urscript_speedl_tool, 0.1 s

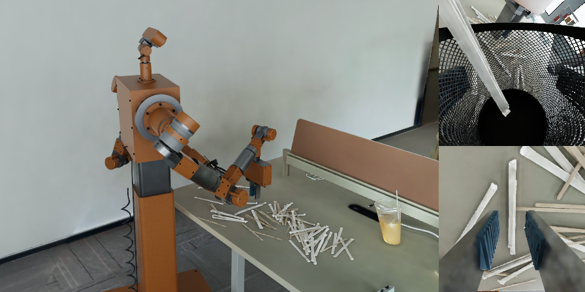R 152 829 1668, 1 100 1, 56 1 -83, 25. L 2 782 1724, 70 41 -59, -25 -63 -73, 88. Base. Camera 895, 0 34 94, 100 0 0

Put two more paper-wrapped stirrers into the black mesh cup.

speedl(in_tool([-0.024, 0.007, 0.046, -0.01, -0.08, 0.00]), a=5) # right
rq_move(181) # right
speedl(in_tool([0.000, 0.000, 0.000, 0.00, 0.00, 0.00]), a=5) # left
rq_move(40) # left
set_base([0.000, 0.000, 0.00])
